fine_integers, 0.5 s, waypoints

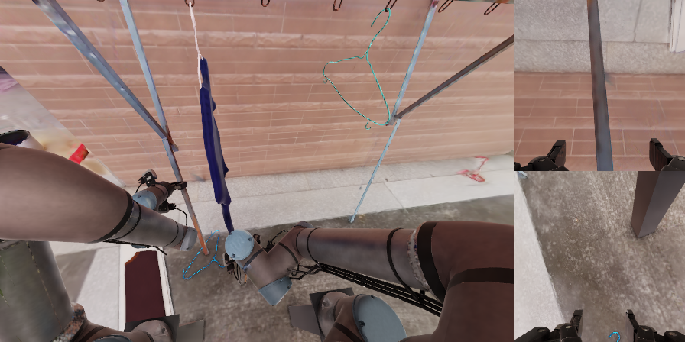R 233 -47 593, 10 -19 -98, -91 37 -17, 47. L 588 324 664, 75 3 -66, -4 100 0, 88. Camera 67 6 1356, 63 -12 -77, -12 -99 5
23264,-4734,59272,17122,-25845,3413,4690,58805,32420,66385,-488,22887,224,8759

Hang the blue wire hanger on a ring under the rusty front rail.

19867,4771,48341,20082,-22826,3862,3747,59894,32189,64558,-497,22687,189,8760
